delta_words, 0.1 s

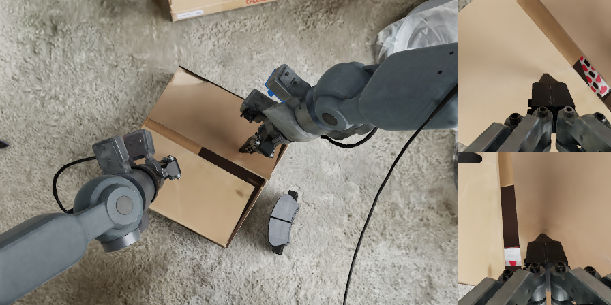R 25 1241 244, -50 86 -11, 47 38 80, 0. L -101 1240 225, 24 89 40, 90 -35 24, 0. Camera 1331, 0 98 19, 100 0 0

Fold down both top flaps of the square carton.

R right 2 down 13 away 2 tipaway 0 L left 4 down 15 away 1 tipaway 0
